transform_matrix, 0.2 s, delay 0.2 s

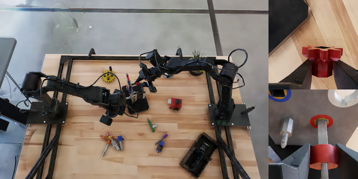R 150 2 88, -25 74 -62, 94 33 2, 26. L 10 110 52, 4 -32 -95, -90 41 -17, 20. Camera -300 14 1030, 41 1 -91, 1 -100 0
right matrix: -0.221 0.943 -0.251 0.150 0.581 0.333 0.742 0.002 0.783 0.018 -0.622 0.088; gripper: 0.026
left matrix: -0.443 -0.896 0.039 0.010 -0.855 0.409 -0.319 0.110 0.269 -0.175 -0.947 0.052; gripper: 0.020

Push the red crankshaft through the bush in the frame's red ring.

right matrix: -0.221 0.943 -0.251 0.150 0.581 0.333 0.742 0.003 0.783 0.018 -0.622 0.088; gripper: 0.000
left matrix: -0.499 -0.864 0.070 -0.038 -0.836 0.459 -0.301 0.089 0.227 -0.209 -0.951 0.048; gripper: 0.000
